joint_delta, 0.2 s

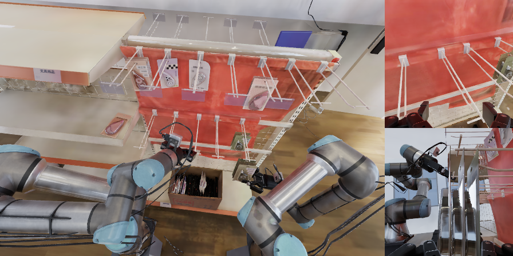R joints 40 -25 127 90 49 -183, 317 -198 668, 3 99 17, 100 -2 -9, 49. L joints 4 -145 145 -116 -43 126, 345 114 854, 75 -24 -61, -33 -94 -3, 78. Camera -66 57 1478, 64 4 -77, 10 -99 3

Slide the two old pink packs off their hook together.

R507489507514497495486 L812508487368290775501
